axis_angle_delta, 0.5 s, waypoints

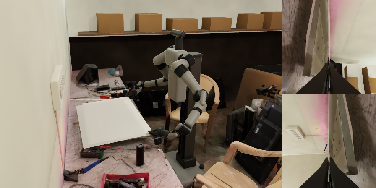R 324 -320 83, 82 57 -4, -5 0 -100, 2. L 362 363 86, 73 -68 -4, 5 -1 100, 2. Camera 897 1709 880, -31 -89 -34, -94 33 0

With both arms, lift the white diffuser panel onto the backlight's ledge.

right position: 0.3 -0.1 0.4; rotation: 0.11 -0.94 -0.32 0.8; gripper: 0.0
left position: 0.5 -0.2 0.4; rotation: -0.43 -0.90 0.02 1.3; gripper: 0.0
